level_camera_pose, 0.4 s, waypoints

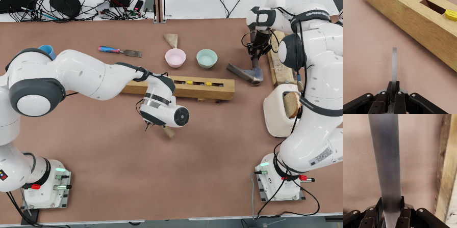R 490 1024 845, 0 97 -24, 100 -1 -4, 33. L -93 1020 484, -39 81 43, 74 0 67, 10. Camera 1073, 1 90 43, 100 -1 0
R623756461500597476600499496033 L477755371461581543574500567010

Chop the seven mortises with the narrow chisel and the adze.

R623764457499595470600500496000 L476754370461582542573500568000
